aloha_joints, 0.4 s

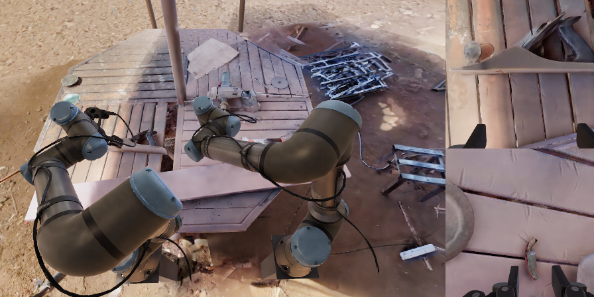R joints -42 -111 -104 -62 83 37, 485 -10 58, 4 -18 -98, 21 -96 18, 35. L joints -48 -77 -126 -57 81 47, 423 442 179, 25 -3 -97, -11 -99 0, 87. Camera -134 -19 1030, 53 -1 -85, -3 -100 0
[-0.845, -1.346, -2.205, -0.996, 1.409, 0.820, 1.00, -0.725, -1.938, -1.817, -1.074, 1.450, 0.637, 0.40]

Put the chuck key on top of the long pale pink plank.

[-0.845, -1.346, -2.205, -0.996, 1.409, 0.820, 1.00, -0.732, -1.962, -1.857, -0.999, 1.455, 0.567, 0.41]
